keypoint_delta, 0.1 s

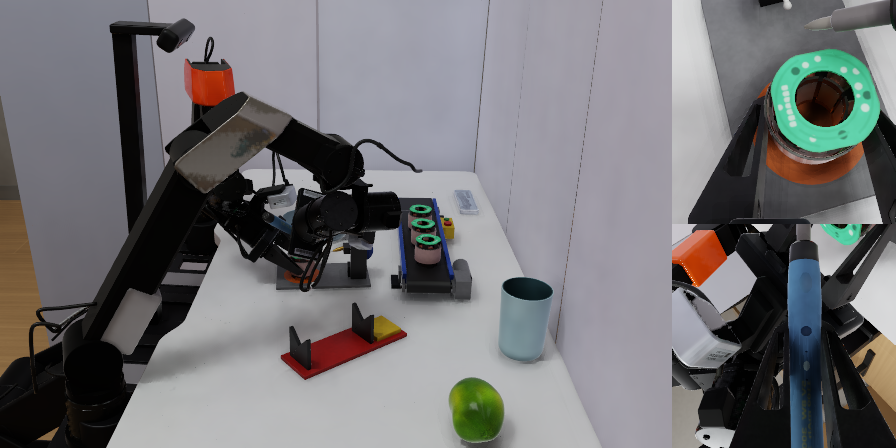R -69 460 1034, -36 51 78, -15 79 -59, 15. L -62 543 1087, 79 58 -18, -22 0 -98, 44. Camera 573, 0 40 92, 100 0 0

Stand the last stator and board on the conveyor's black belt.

R497497494497513492501490509 L500500500502500508498500492
